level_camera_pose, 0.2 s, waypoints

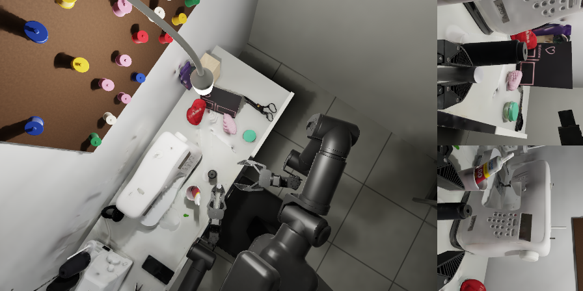R 73 959 -17, -96 24 15, 16 1 99, 86. L -1 1102 -95, 10 25 96, 99 0 -11, 23. Camera 1154, 0 99 11, 100 0 0
R518740246404524515516501599086 L500775226510525596599500489023

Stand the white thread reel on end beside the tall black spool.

R518740245404524515516501599086 L500777226510525596599501489000
